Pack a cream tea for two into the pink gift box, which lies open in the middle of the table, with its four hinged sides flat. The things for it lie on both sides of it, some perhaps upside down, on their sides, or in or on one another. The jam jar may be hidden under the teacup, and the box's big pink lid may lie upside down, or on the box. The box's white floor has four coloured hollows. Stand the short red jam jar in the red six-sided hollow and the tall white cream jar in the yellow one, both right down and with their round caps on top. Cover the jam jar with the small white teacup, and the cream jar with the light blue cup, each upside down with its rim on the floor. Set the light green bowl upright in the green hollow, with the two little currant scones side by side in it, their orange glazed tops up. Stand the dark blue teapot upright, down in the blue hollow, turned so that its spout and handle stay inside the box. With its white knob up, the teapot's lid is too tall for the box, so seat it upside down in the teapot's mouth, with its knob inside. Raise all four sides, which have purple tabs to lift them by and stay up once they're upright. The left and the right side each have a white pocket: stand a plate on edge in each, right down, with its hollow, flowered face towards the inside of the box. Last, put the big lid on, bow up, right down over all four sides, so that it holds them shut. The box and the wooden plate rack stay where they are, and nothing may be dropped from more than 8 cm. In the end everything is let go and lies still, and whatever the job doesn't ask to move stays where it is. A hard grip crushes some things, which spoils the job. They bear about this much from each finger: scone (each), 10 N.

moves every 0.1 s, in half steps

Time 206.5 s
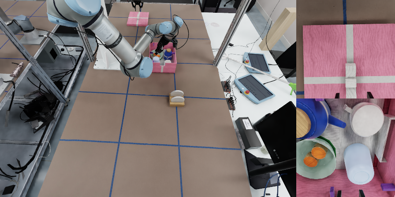C555 R519714517454589501497500400033 L469723723500600500400500504049

R575484280501500472500
R575488272501500472500
R574490268501500472500
R574490266501500470500
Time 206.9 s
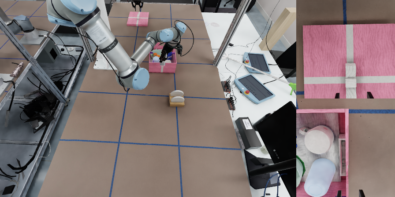C555 R528713490465594502497501400033 L469723723500600500400500504049

R572490266501500470500
R572490264503500470500
R572490264503500470500
R574490264503500470500
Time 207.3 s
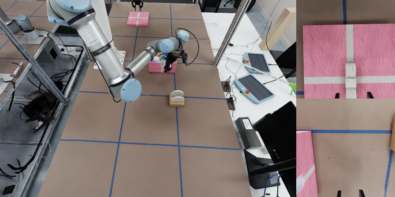C555 R536712462477597502497502400033 L469723723500600500400500504049

R574490264501500470500
R572490266501500470500
R572490268501500470500
R566492287501500472500
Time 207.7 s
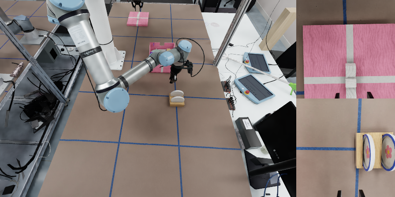C555 R545712434489599503498503400033 L469723723500600500400500504049

R560492305502500476500
R548494347502500480500
R537496382501500486500
R525496423501500490500
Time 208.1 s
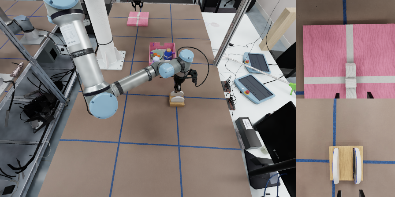C555 R551711415498600504498504400033 L469723723500600500400500504049

R516496454499500494500
R510498475
R505498487
R503498492
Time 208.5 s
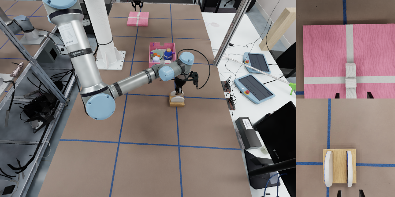C555 R552711411499600504498504400033 L469723723500600500400500504049

R504498496
R504498496
hold
hold
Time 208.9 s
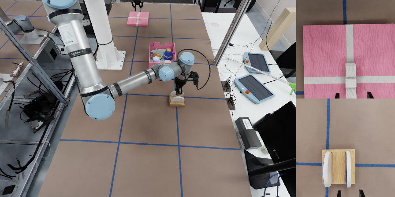C555 R553711410500600504498504400033 L469723723500600500400500504049

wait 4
R510516503
R520532504
R526558503
R531580505502500500500
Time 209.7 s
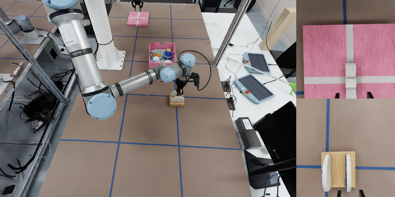C555 R555714410500600504498504400033 L469723723500600500400500504049

R525588506
R519590506
R511576505
R504562504
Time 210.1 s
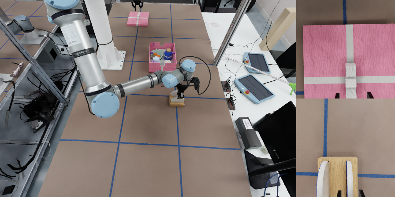C555 R558724411500600504498504400033 L469723723500600500400500504049

R500542502
R498526502
R498514502
R498508502
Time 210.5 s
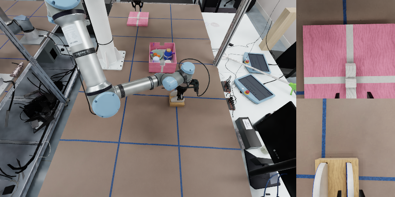C555 R558728411500600504498504400033 L469723723500600500400500504049

R498504502500500500467
R500502502500500500467
R500500500500500500467
hold
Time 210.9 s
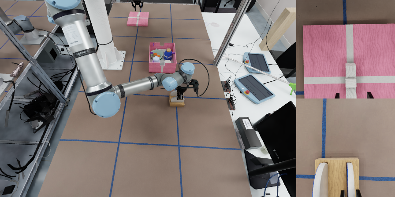C555 R558728411500600504498504400017 L469723723500600500400500504049

R500498500500500500477
R500498500500500500488
R500498500500500500488
R500498500500500500488
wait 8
R500486498
R500474500
R498438502
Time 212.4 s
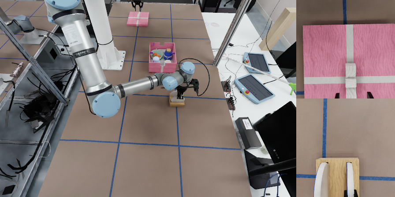C555 R558727411500600505498505400012 L469723723500600500400500504049

R498406504
R486390544
R476384581498500500490
R462390630
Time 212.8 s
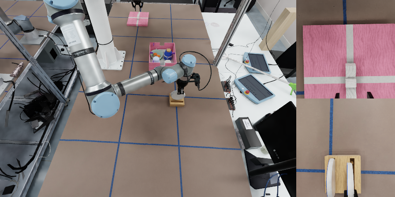C555 R557715415500600504498504400012 L469723723500600500400500504049

R452396665496500500490
R444404688
R439408703494500501490
R436408709
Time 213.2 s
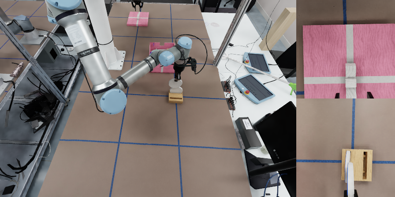C555 R551703436500600503498503400012 L469723723500600500400500504049

R436410713494500501490
R436410711
R436410713494500501490
R436412711
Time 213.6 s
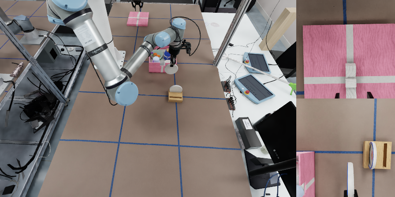C555 R544692462500600500498500400012 L469723723500600500400500504049

R436414709494500501490
R440434691
R446452672
R455486639
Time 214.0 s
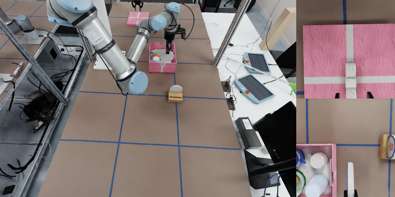C555 R537683485500600499498499400012 L469723723500600500400500504049

R463512614496500500490
R472544583
R480566564
R486588544
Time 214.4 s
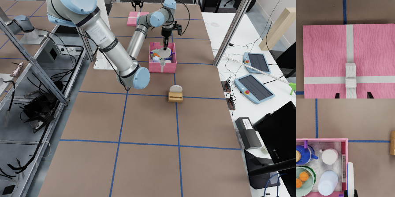C555 R533687496500600497498497400012 L469723723500600500400500504049

R491602529
R494614517
R495622509
R496616504
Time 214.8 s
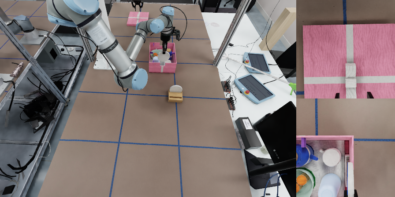C555 R533699499500600497498497400012 L469723723500600500400500504049

R496606500
R496584500
R496566498
R496544500
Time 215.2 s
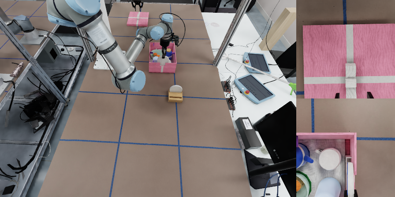C555 R533709499500600497498497400012 L469723723500600500400500504049

R498528500
R498518500
R498510500
R498508500
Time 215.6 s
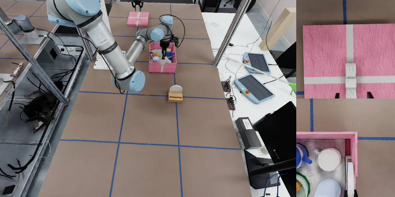C555 R533712499500600497498497400012 L469723723500600500400500504049

R498506498
R498504498
hold
hold
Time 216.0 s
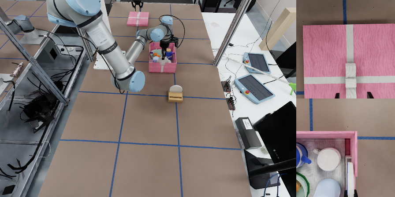C555 R532712499500600497498497400012 L469723723500600500400500504049

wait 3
R500500500502500500490
R500502498
R499506494508498499490
R497508492510496499490
R499508492510496499490
R501508494508498499490
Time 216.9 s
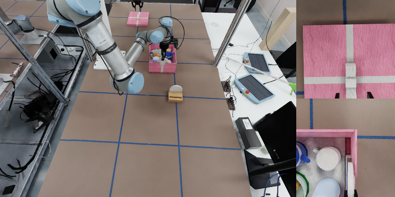C555 R532714498500600500499500400012 L469723723500600500400500504049

R502508496
R502510498
R502514500
R502520500
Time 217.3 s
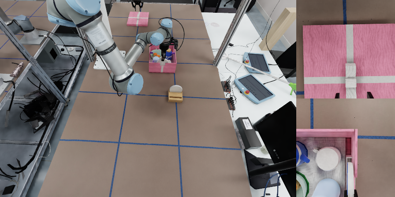C555 R532715498500600502499502400012 L469723723500600500400500504049

R502526500
R500528500
R500530500
R500530500
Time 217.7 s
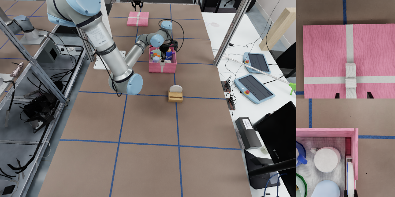C555 R532718497500600502499502400012 L469723723500600500400500504049

R500530500
R500530502
R500530502
R500528502
